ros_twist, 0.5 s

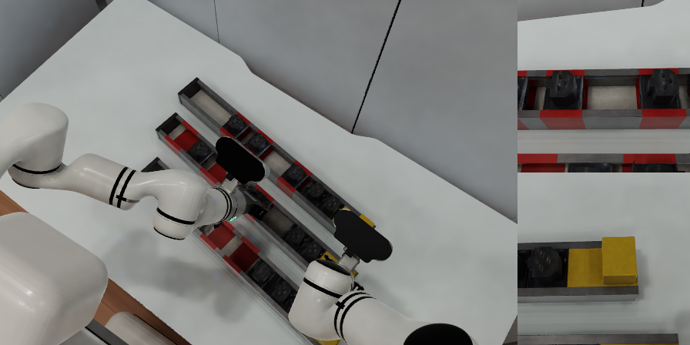R 388 -222 68, 34 -5 -94, -14 -99 0, 32. L 419 -1 66, 50 -5 -86, -12 -99 -1, 31. Camera 135 -207 990, 33 24 -91, 58 -81 0

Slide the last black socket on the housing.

right_twist: {linear: {x: 0.000, y: -0.002, z: 0.000}, angular: {x: -0.01, y: 0.00, z: -0.01}}
right_gripper: {position: 0.019}
left_twist: {linear: {x: -0.013, y: -0.092, z: -0.001}, angular: {x: 0.00, y: 0.00, z: -0.01}}
left_gripper: {position: 0.030}
